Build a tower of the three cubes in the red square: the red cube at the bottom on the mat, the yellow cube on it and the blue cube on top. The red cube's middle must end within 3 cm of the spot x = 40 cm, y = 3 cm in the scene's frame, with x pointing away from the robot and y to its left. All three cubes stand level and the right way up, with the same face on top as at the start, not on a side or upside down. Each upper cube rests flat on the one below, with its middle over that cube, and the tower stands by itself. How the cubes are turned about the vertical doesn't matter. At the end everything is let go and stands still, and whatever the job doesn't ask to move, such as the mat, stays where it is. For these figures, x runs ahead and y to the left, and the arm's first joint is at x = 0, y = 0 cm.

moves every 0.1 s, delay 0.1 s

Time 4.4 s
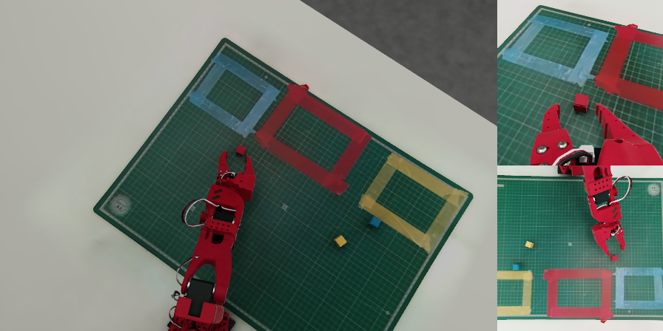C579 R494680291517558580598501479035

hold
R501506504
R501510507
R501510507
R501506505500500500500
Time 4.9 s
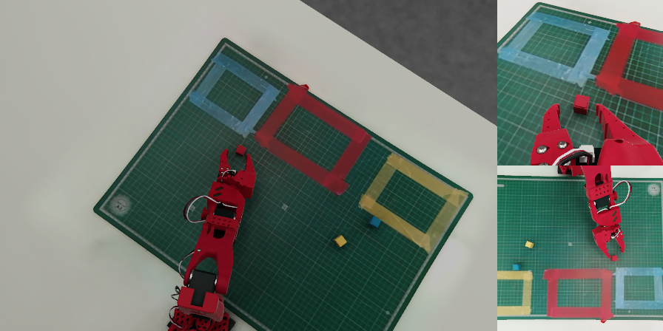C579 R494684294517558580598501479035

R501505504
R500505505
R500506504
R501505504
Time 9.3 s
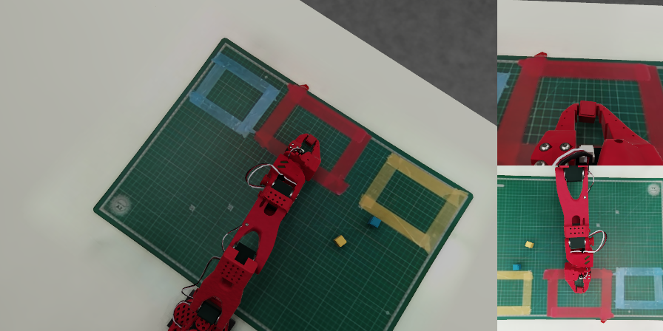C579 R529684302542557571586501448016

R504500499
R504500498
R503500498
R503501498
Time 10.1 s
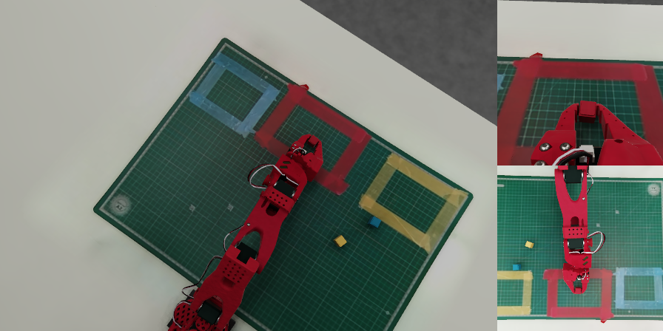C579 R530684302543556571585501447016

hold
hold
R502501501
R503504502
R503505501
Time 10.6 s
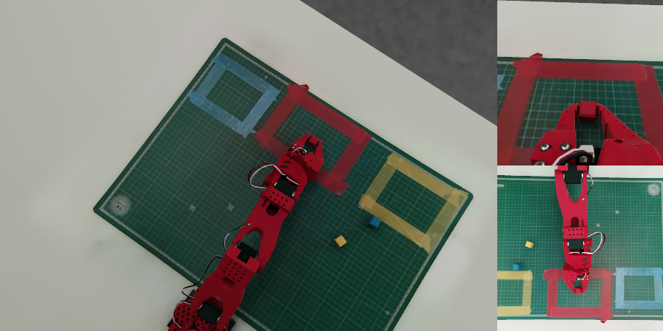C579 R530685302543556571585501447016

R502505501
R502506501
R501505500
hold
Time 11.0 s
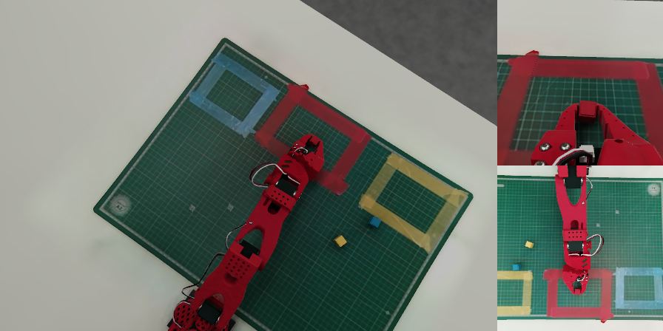C579 R531687302543557570585501447016

hold
hold
R500500500500500500519
R500499500500500500519
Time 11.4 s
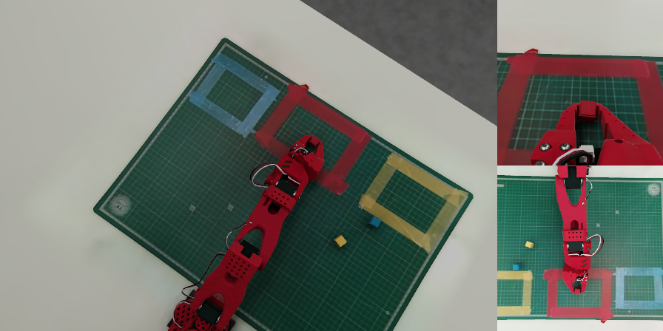C579 R531687302543557570585501447019

R500500500500500500515
hold
hold
hold
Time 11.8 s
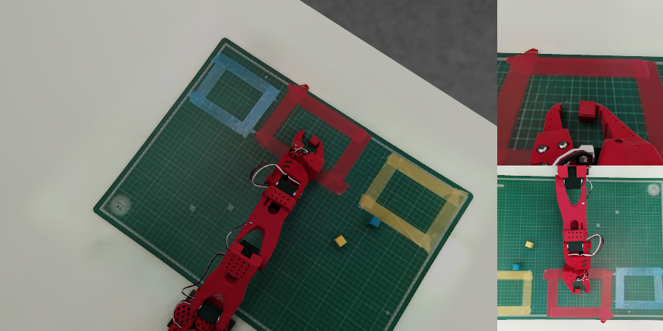C579 R531687302543557570585501447033

hold
R501499499
R502496497
R496490490
R490483485
R493479485500501500500
R498481484499502500500
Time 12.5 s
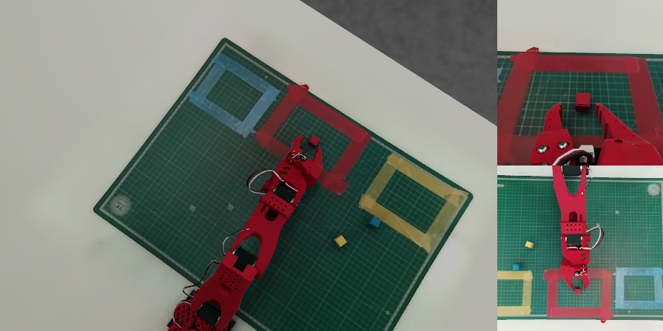C579 R529683298544558569584501446033

R505485477500505500500
R509489469500508500500
R508493469499508501500
R507495471500508500500
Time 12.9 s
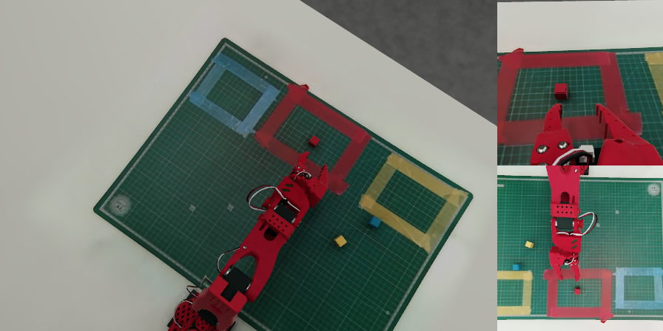C579 R532677287549559564579501439033

R508499468500509500500
R508500465500511500500
R504500478500507500500
R502501478500507500500
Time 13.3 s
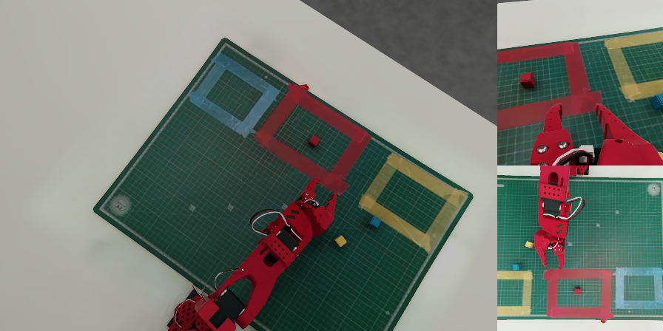C579 R536676274557559557570501429033

R503500469500510500500
R504501464500511500500
R502501477500507500500
R499503481500506500500
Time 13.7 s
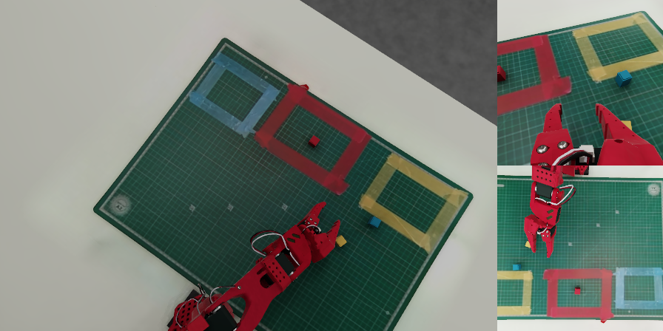C579 R537677262564559549560501420033

R499503480501507500500
R500504481500507500500
R500503485500505500500
R500502488500504500500
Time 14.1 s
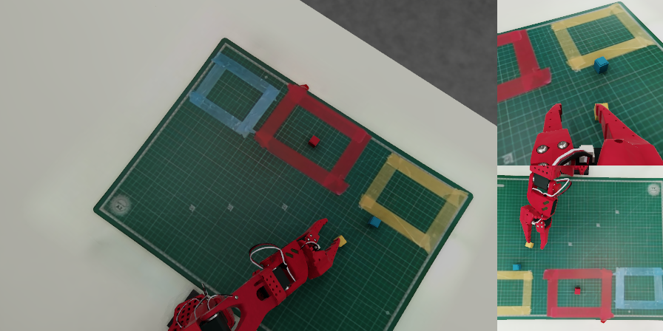C579 R538678255569559543553501415033

R499501491500503500500
R499501495
R500503497500501499500
R502504497501502499500
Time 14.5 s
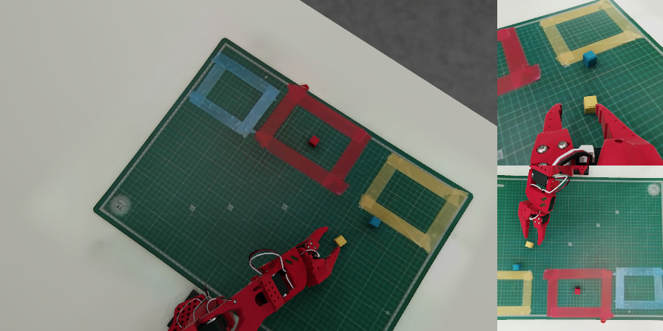C579 R538678252571558541549501413033

R502507496
R501508496499502501500
R500506497
R500504498
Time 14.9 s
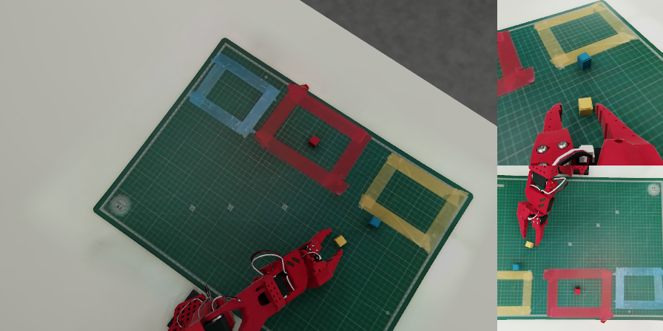C579 R539680251572557539547501412033

R500503499
hold
hold
hold
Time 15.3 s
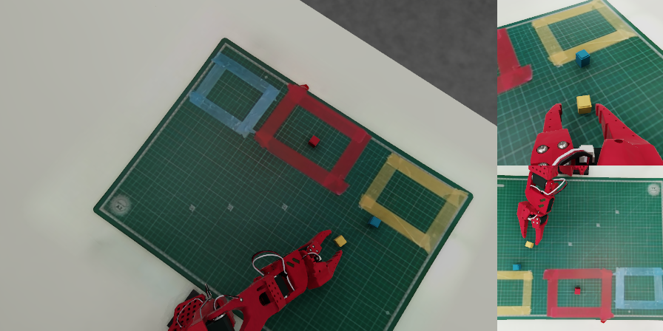C579 R539680250572557539547500412033

hold
R503506501
R506510502
R507509503501501500500
R505505502
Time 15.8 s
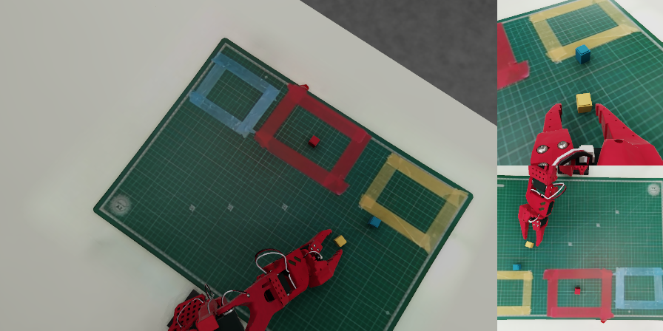C579 R540684251572558538547500412033

R504504502
R505503502
R505504502
R505505502
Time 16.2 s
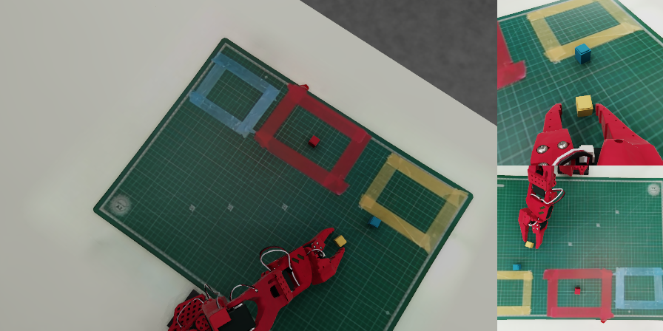C579 R542686252572558538547500412033

R505504502
R503502501
R502499501
hold
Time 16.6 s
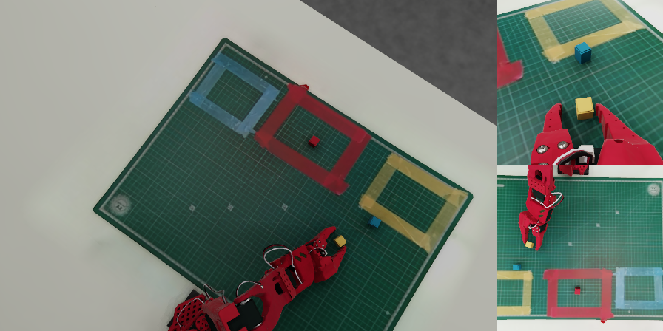C579 R543688252572558538547500412033

hold
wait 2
R501500500500500500492
R501500500500500500492
R500500500500500500484
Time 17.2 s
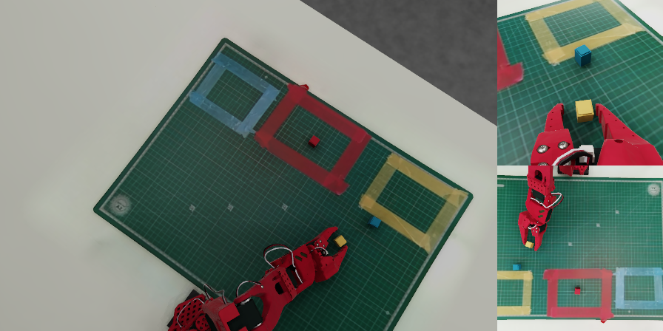C579 R544687252572557539547500412027

R500501499500500501484
R500500500500500500486
R500500500500500500489
R500500500500500500490
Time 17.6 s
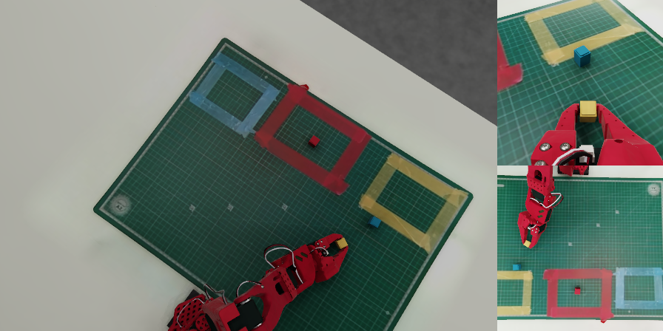C579 R544687252573557539547500412016

R500500501500500500494
R500500500500500500494
R500487504500498500494
R500475508
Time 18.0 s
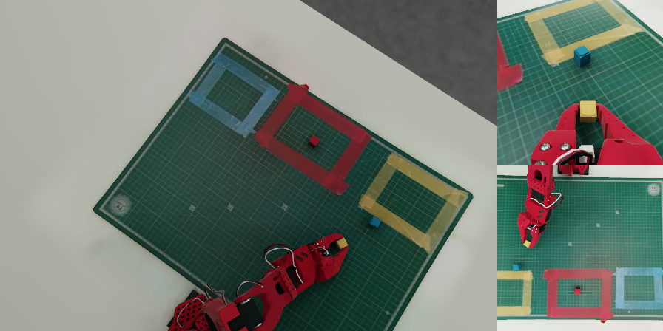C579 R544687252572558538547500412016

R500472518501494498490
R499477526500491498490
R497485533500489499490
R496489537501488499490
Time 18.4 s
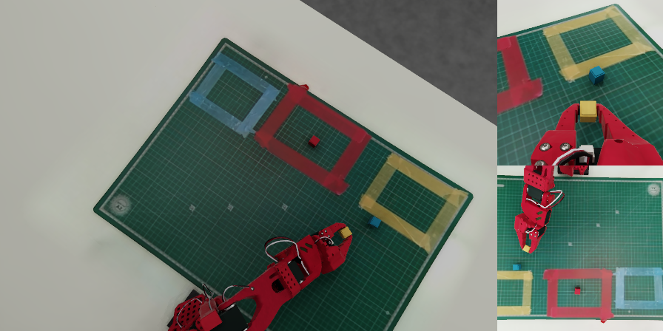C579 R544677261569557545555500416016

R494493535500489500490
R491498534500489500490
R489498535500488499490
R488499534500489500490
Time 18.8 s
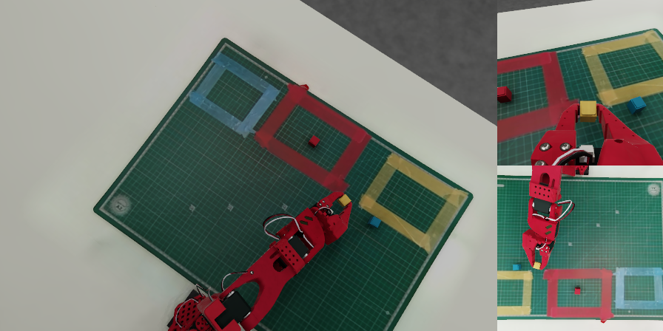C579 R542675273562556555566500425016

R487499533500489500490
R485500534500489500490
R485500533500490500490
R487502527500491500490
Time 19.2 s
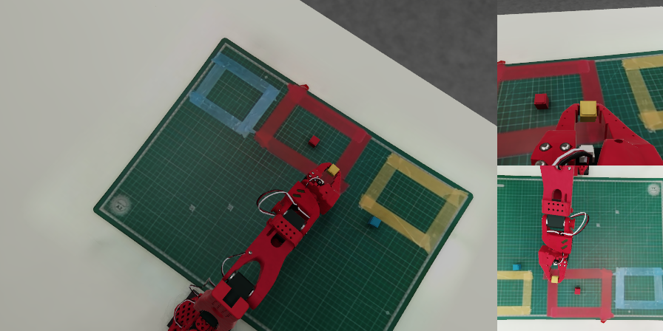C579 R537675287553556563577500436016

R488503522500493500490
R489505518499494501490
R491503515500495500490
R492502512500496500490
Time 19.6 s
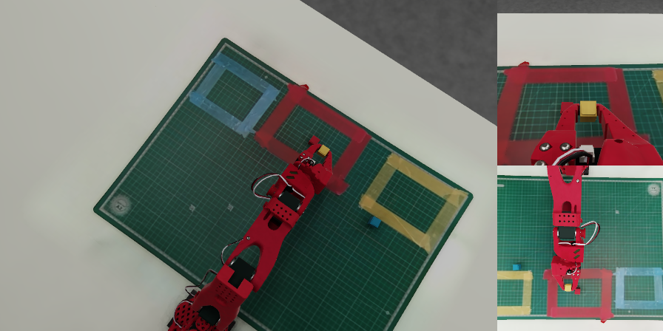C579 R533676296547556568582500443016

R493502510499496500490
R495503508
R496505507
R495506507
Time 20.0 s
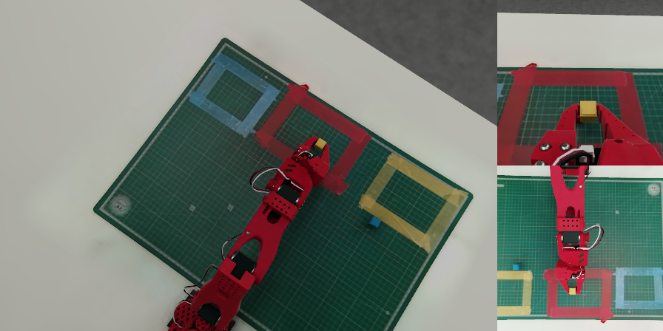C579 R532677299545556569583500445016

R495506507500498500490
R496505506
R497502504
R496499502
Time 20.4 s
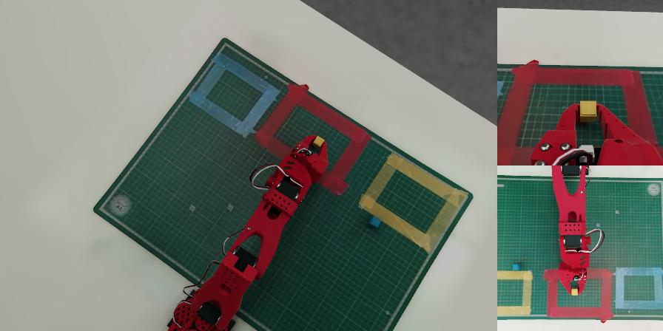C579 R531679300544557569584500446016

R496500502
R496500502
hold
hold
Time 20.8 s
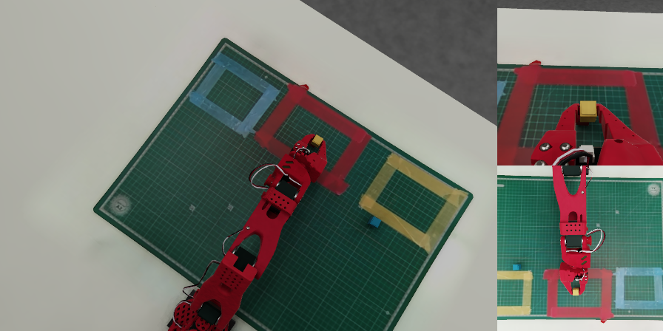C579 R531679300544557570585500447016

hold
hold
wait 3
R501502502
R502504504
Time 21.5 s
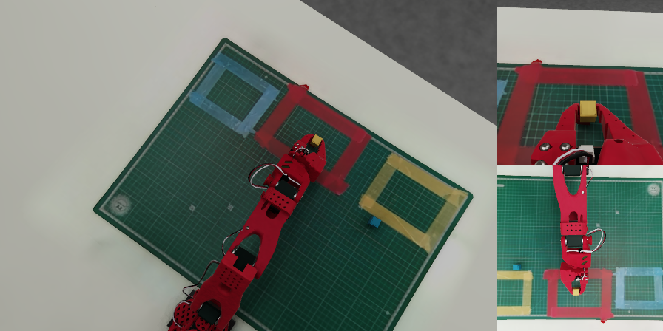C579 R530679300544557570585500447016

R502504504
R502503504
R501505503
R501503502
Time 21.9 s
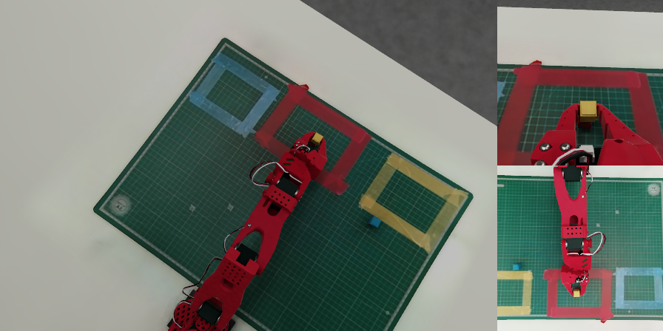C579 R531681302544557570585500447016

hold
hold
hold
hold
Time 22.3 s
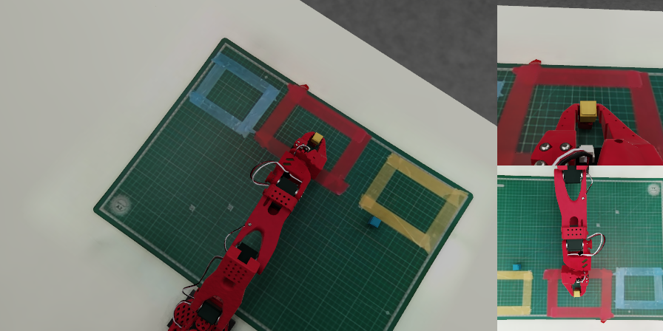C579 R531681302544557570585500447016

R500499500500500500520
R500499500500500500520
R500500500500500500516
hold
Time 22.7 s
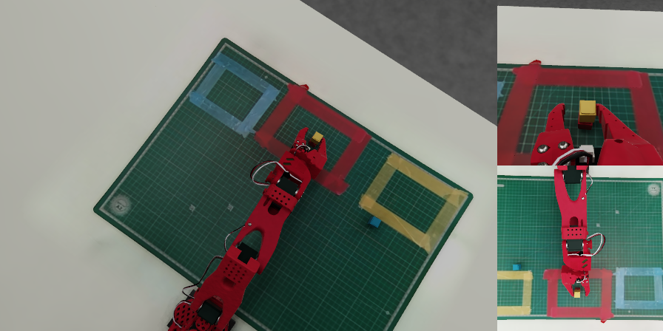C579 R531681302544557570585500447032

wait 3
R503498497500501500500
R506497494500502500500
R500490488
R494482483
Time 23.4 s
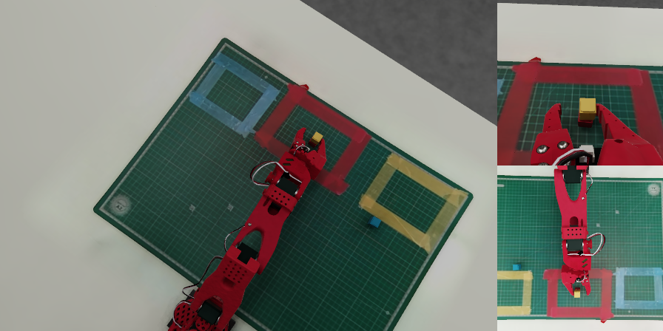C579 R530682301543558569585500447034

R499484482501503500500
R505491482500504500500
R515495476500508500500
R523495471501511500500
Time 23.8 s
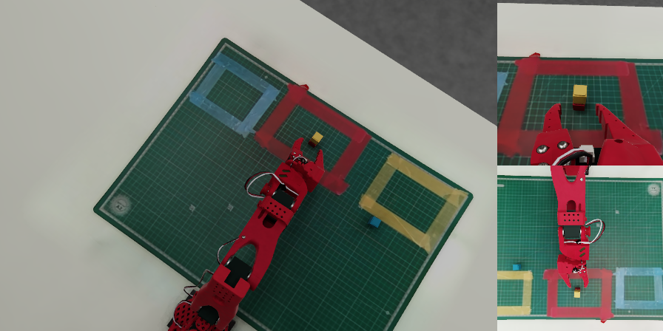C579 R530677294545559567583500444034

R524498470500512500500
R523499471500511499500
R523500470500512499500
R523501469500513500500
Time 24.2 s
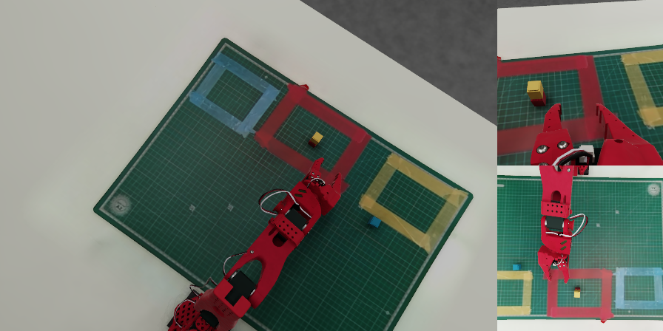C579 R540676281556559558572500430034

R521501468501512500500
R521501466501513499500
R518501468500512500500
R511499481500507499500
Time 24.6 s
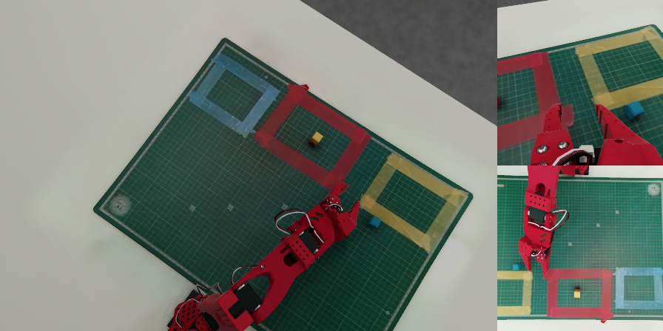C579 R547677271564559549561500421034

R509501484501506499500
R511504481501507500500
R511504481500507500500
R508504485500506500500
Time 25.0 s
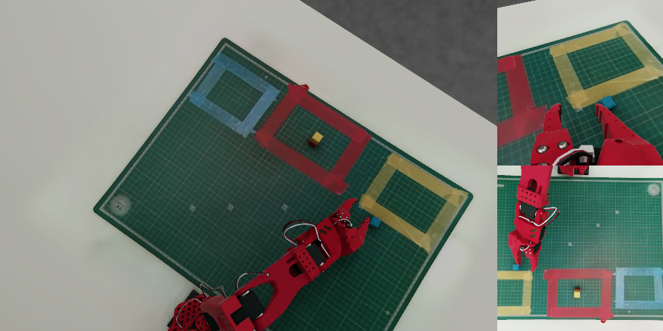C579 R552677264569558544554500416034

R507503487500505500500
R506504488500505500500
R505505491500504500500
R505507493
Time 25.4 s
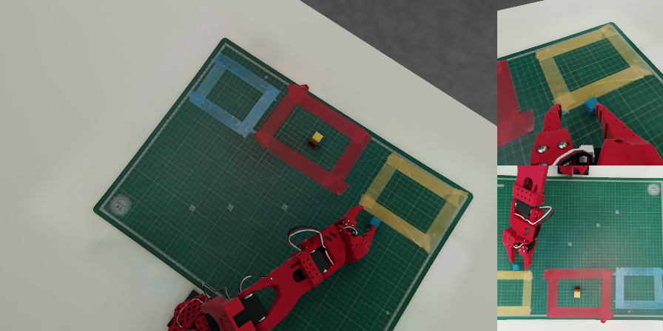C579 R554678261571557541550500413034

R506507494
R506506494500503500500
R506502495
R504501496
